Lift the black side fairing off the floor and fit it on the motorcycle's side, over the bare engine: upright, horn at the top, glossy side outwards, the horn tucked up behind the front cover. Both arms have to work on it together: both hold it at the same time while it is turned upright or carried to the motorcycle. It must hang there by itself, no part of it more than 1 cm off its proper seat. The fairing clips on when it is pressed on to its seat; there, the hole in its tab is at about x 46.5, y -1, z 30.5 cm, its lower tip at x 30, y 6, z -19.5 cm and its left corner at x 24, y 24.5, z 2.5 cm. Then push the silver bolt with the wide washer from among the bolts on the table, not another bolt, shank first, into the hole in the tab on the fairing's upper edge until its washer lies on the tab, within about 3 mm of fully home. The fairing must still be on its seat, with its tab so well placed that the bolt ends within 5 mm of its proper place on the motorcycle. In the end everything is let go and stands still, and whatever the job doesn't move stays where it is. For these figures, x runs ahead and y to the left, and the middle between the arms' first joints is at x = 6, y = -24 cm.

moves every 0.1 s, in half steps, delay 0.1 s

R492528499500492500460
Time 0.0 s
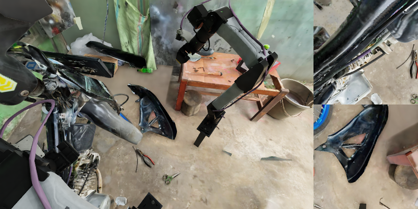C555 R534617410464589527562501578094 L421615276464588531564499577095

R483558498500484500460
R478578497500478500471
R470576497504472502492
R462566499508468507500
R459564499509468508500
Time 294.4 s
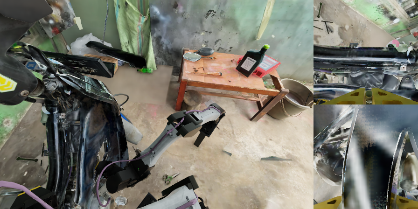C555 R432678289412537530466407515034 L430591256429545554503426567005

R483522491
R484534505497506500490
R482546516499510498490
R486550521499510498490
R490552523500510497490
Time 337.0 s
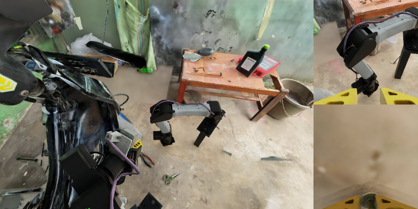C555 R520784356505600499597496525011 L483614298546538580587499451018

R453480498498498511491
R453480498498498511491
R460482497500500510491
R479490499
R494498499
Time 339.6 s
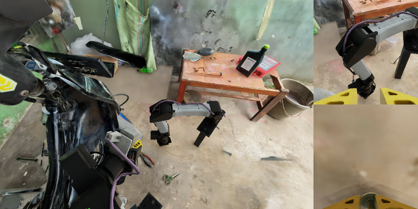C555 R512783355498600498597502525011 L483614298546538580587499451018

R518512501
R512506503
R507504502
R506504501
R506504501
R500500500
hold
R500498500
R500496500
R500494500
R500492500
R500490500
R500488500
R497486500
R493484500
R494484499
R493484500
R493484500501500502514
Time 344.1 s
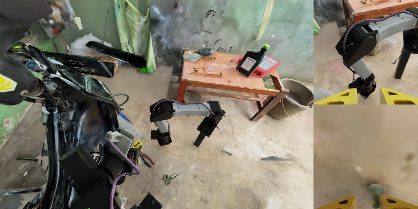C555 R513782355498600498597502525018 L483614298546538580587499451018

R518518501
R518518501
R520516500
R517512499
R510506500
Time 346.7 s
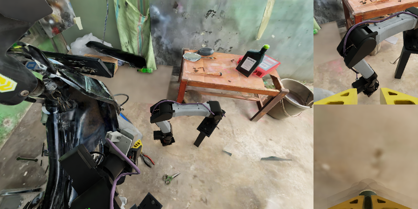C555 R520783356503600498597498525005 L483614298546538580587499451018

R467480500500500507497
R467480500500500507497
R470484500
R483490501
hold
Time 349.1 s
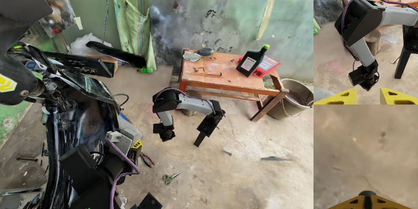C555 R517759357497600498593504536005 L483614298546538580587499451018

R462406489487452525497
R459408486487450525497
R457410483485450527497
R465414484487450525497
R474420482489450526497
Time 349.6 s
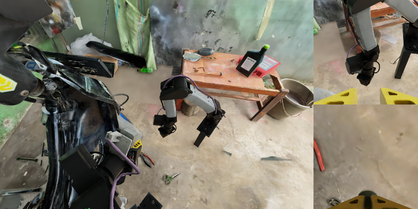C555 R512741357485598490579518559005 L483614298546538580587499451018

R479424479492452526497
R477426477496452528497
R472428476497454532497
R468428474499454536497
R465430474499454536497
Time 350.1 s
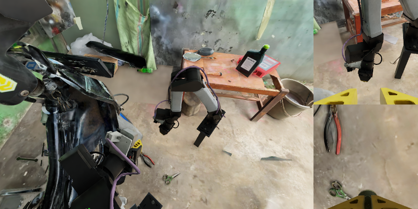C555 R510728355476596485557527577005 L483614298546538580587499451018

R461430472499454538497
R454430472499456541497
R456430468499456541497
R455430467499454541497
R453428465500454543497
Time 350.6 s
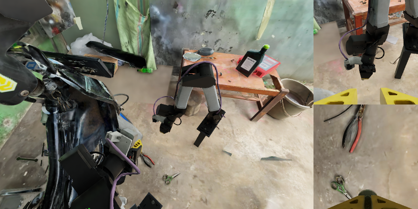C555 R507717353464591480532532589005 L483614298546538580587499451018

R454426462498452544497
R457426463498452544497
R458426461498452544497
R460424460498452544497
R461422462498452544497
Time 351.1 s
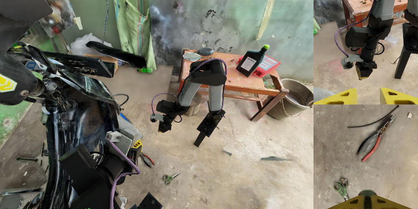C555 R503707349454584472503533594005 L483614298546538580587499451018

R461420462498452544497
R465420464501452544497
R468418464501454544497
R471416465505456546497
R471416465506460548497
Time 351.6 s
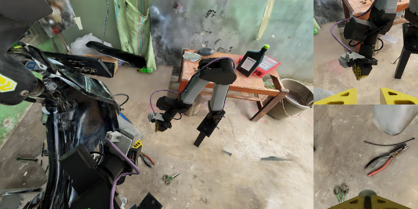C555 R498696345446575462473527592005 L483614298546538580587499451018

R472416466509462548497
R476418468510462550497
R476414465512462552497
R475412461510462553497
R474408459510460553497
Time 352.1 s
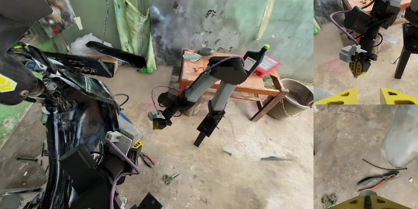C555 R495686343438566458452511587005 L483614298546538580587499451018

R475408461511460554497
R477408460511460554497
R477404460512460556497
R476402458511460557497
R477398460511460557497
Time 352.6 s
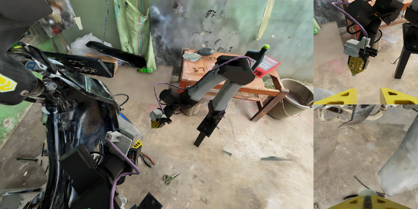C555 R493676339432556452437490577005 L483614298546538580587499451018

R476394458511458557497
R476388458512458559497
R474384459512458562497
R479388459513460560497
R481390459512460559497
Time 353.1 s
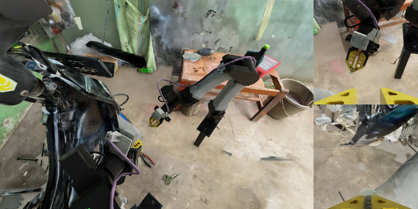C555 R491665336430544444429468563005 L483614298546538580587499451018

R481388459512460559497
R483386458513458560497
R486386458513458560497
R491386459514460562497
R496388458514462562497
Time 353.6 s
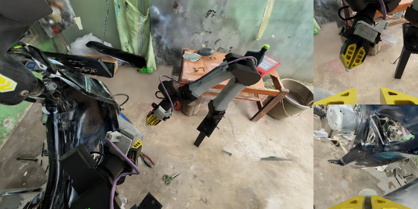C555 R488653332432534435430445545005 L483614298546538580587499451018

R499388456514466562497
R500388454516468563497
R502386453514468565497
R505386454514470565497
R508386454515470566497
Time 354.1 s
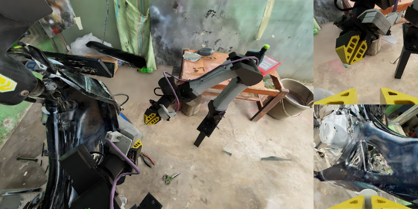C555 R486641327435522428443422527005 L483614298546538580587499451018

R511386452517470565497
R514386452517470565497
R516386452517470565497
R521390451516472563497
R522392450516472563497
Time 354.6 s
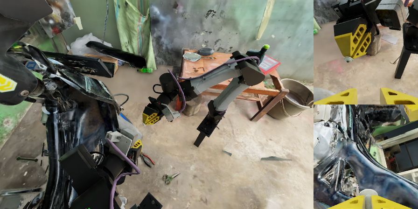C555 R487630321439514422463408512005 L483614298546538580587499451018

R524392452516472563497
R524392452516472563497
R522412463510478550497
R521434474505482536497
R519452483503486523497
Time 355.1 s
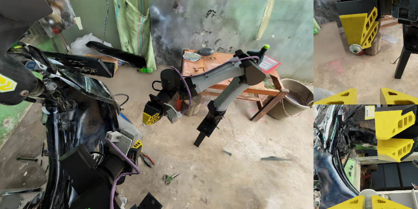C555 R488618314445507417488401500005 L483614298546538580587499451018

R518456487499488518497
R516456488498490517497
R516456488497490515497
R513458490497492515497
R508466491497494512497
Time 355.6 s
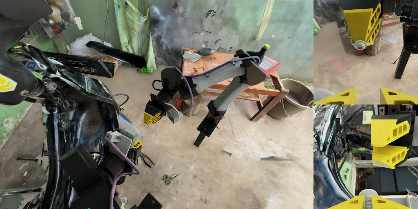C555 R489616313448505415493400499005 L483614298546538580587499451018

R506482495498496507497
R502494499
hold
R498504501
R498504501
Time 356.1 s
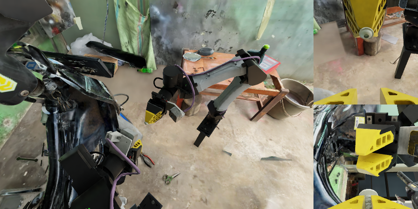C555 R490612312450501413499400499005 L483614298546538580587499451018

R498504501
R498504501
R497504502
R498504501
R498504501
R498504501
R498504501
R498504501
R500504500
R500504500
R500504500
R500504500
L509498516500500500505
L517496529500500500505
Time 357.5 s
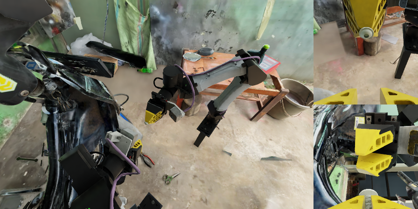C555 R490612312450501413498400500005 L483614298546538580587500451019

L515496529
R500504500 L506498531499492498500
L500500533499490498500
L504500532499492498500
L502500529499492498500
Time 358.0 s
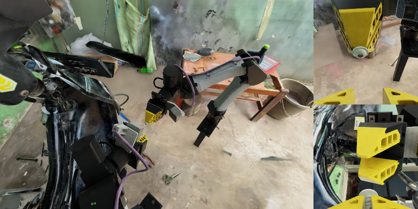C555 R490612312450501413498400500005 L488613303548538579585500448022

L498500527499492498500
L498504527499492498500
L499504521500494500500
L500504520
L500502520
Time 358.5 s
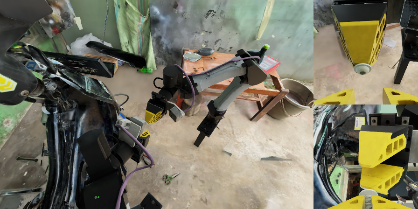C555 R490612312450501413498400500005 L489612306547538580586499449022

L499504518
L497506515
L494504509
L496504508
L496506505
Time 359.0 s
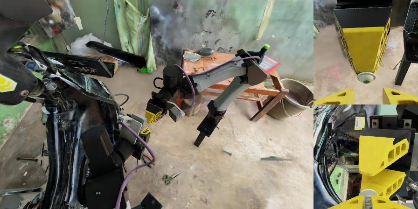C555 R490612312450501413498400500005 L489613308547538580587499450022

L496506505
L498504504
hold
hold
hold
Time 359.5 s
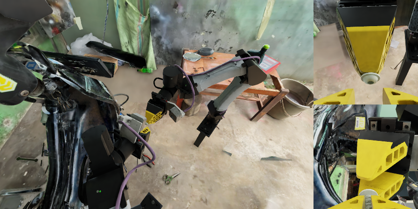C555 R490612312450501413497400500005 L489613309546538580587499451022

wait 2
L503500500
L504500502
L505502504
L505500506
L505500506
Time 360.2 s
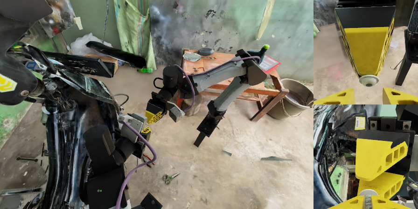C555 R490612312450501413497400500005 L490613309546539580587499451022

L505498506
L502500506
L498500504
hold
hold
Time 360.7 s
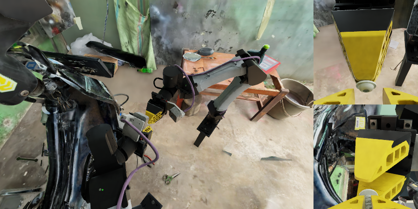C555 R490612312450501413497400500005 L490613310546539580587499451022

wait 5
L500500500500500500489
L500500500500500500489
L500500500500500500494
hold
hold
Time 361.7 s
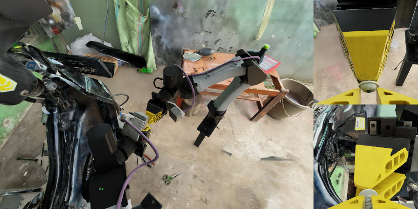C555 R490612312450501413497400500005 L490614310546539580587499451012

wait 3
L503498500
hold
L501498502
L501498504
hold
L501496502
L501496502
L501496502
L501496502
L501496502
L501496502
L501496502
L501496502
L500494500
L500494500503500500488
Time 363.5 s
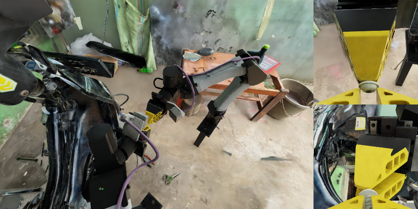C555 R490613312450502413497400500005 L490614311545539580587499451012

L503494500503500500488
L503494500503502500490
L501496502502502499491
L503496500502502499491
L503494500
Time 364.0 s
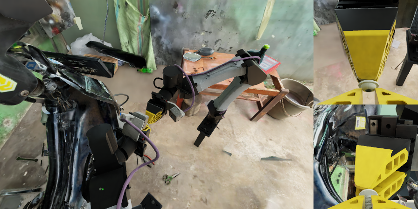C555 R490613313450502414497400500005 L490614311545539580588498452009

L503494500
L503494500
L503494500
L503494500
L503494500
L503494500
L503494500
L503494500
L503494500
L503494500
L503494500
L503494500
L503494500
L503494500
L503494500
L503494498503502500514
L502492496503502500514
L500492497503502500512
L500498497
L501498494
L501500494
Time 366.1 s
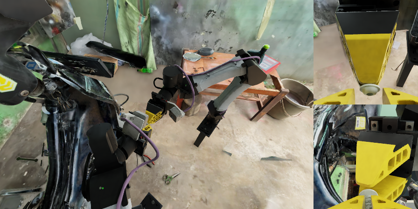C555 R490613313450502413497400500005 L490613311545539581588499452022

L502500496
L500500497
hold
hold
hold
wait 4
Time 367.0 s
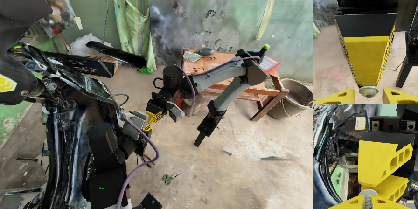C555 R490613312450502413497400500005 L490613311546538580587499451022

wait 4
L501500502
hold
L501500504
L501500504
L501500504
L501500504
L498500504
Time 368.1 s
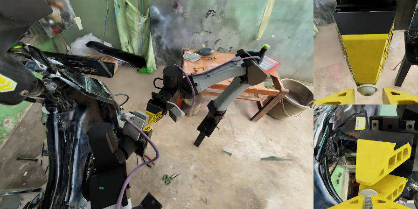C555 R490613312450502413497400500005 L491613311546539580587498451022

L498500504
L498500504
L498500504
hold
hold
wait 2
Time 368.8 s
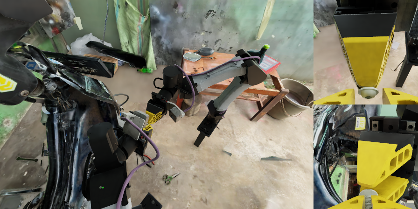C555 R490613312450502413497400500005 L491613311546538580587499451022

hold
hold
L500502500499500498478
L500502500499500498478
L500502500500500500486
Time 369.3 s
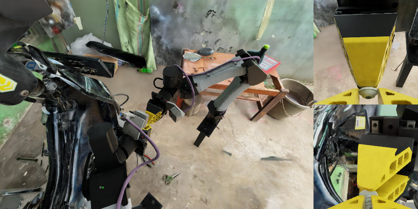C555 R490613313450501414497400500005 L491613311545538580587499451015

L500502500500500500486
L500502500500500500486
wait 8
L499502498
L498502497
L498502494
L498502494
L500502493
L500502493
L500502493
L500502493
L500502493
L501502494
L501502494
L501502494
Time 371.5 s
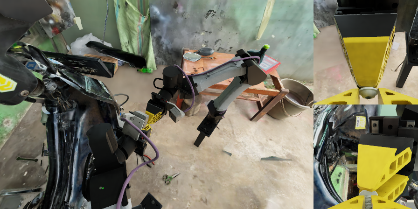C555 R490613312450502414497400500005 L490613311546538581587499451014

L499502496
L500502497
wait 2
R501498502500500500523
R500498500500500500523 L503502500
R500498500500500500517
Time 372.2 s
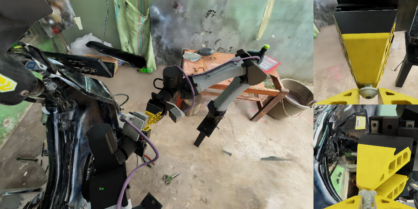C555 R490613312450502414497400500017 L490613310546538580587499451014

L502498506
L499496508
L499496508
L496496501
L492496496
L494494495
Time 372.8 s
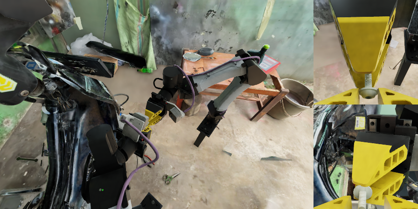C555 R490612312450501414498400500026 L490614310545539580587498451014

L494496489
L498494484
L499494483
L502494483
L502494483500506497490
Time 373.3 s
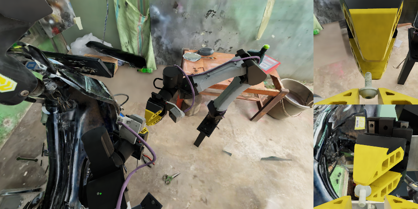C555 R490612312450501414498400500026 L488614308543539581588499453014

L503494488500506497490
L506492491502506499490
L509490496502506499490
L508488497503506498490
L508486497504504499490
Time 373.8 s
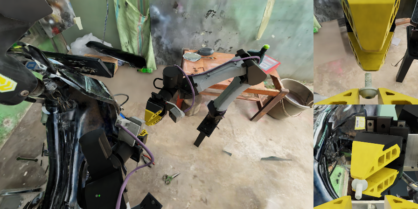C555 R490612312450501414498400500026 L487615307544540580588498453014

L508486497504504499490
L506488498
L504488499
L502490499
L500494500
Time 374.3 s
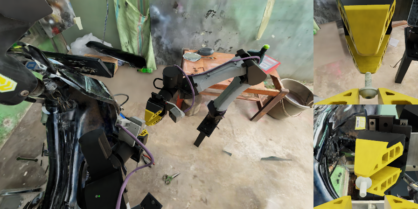C555 R490613312450502414497400500026 L488614307545539580587498451014

hold
hold
hold
L496498495495492486490
L492496493489484476490
L489494488485478464490
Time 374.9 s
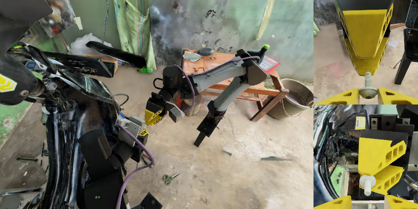C555 R490613312450502414497400500026 L488613306545538581588497452014

L487498490483474458490
L486500491479474453490
L486504491478474451490
L484508492477474450490
L484510492477472450490
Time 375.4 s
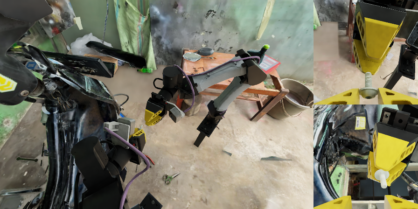C555 R490613312450502414497400500026 L486609304541533585591475466015

L484512492476472448490
L484514492476472448490
L482516493474472447490
L482516493474472447490
L482516493476474448490
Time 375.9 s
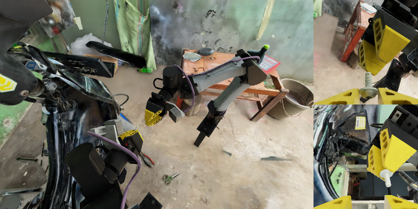C555 R490613312450502414497400500026 L483608302535531588585449484015

L482514493476472448490
R494500499492506496500 L482510493477472450490
R489500498484514492500 L484508492478472449490
R484500499477520490500 L481504492481472449490
R480506497473524488500 L480502493484472449490
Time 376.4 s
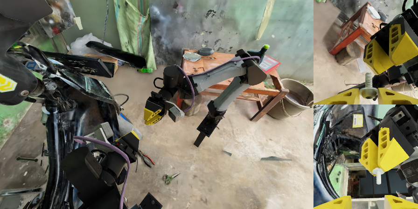C555 R489612312447499415496400503026 L479608300530533590567426504015

R480506497470526487500 L481500495487474450490
R477504500469528489500 L482500496487474450490
R474506502468530487500 L483500498488474448490
R472508503468530487500 L482502499488474448490
R471510505466530485500 L478502501488472448490
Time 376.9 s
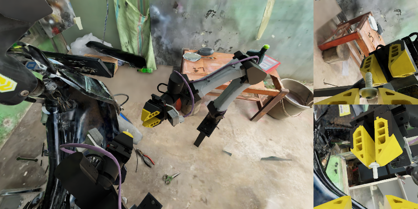C555 R487611311436490424491403520026 L476607299524531592542411519015

R471514505468530484500 L475502504488472448490
R471514505468530484500 L474502505488472448490
R472516506468532484500 L469502506490472450490
R472518509468532484500 L466502508490472450490
R473520511467532483500 L464502509490472450490
